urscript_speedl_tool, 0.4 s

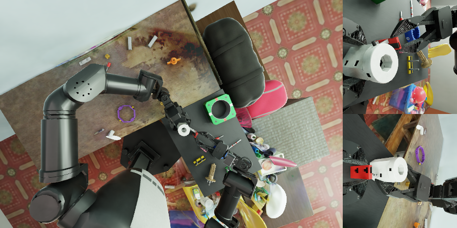R 143 760 -200, -76 50 42, 49 1 87, 27. L 70 794 -164, 44 49 -75, -86 1 -50, 57. Camera 819, 0 99 -11, 100 0 0

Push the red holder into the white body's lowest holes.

speedl(in_tool([0.011, -0.001, 0.014, 0.00, 0.00, -0.01]), a=5) # right
rq_move(255) # right
speedl(in_tool([0.000, 0.000, 0.000, 0.00, 0.00, 0.00]), a=5) # left
rq_move(213) # left
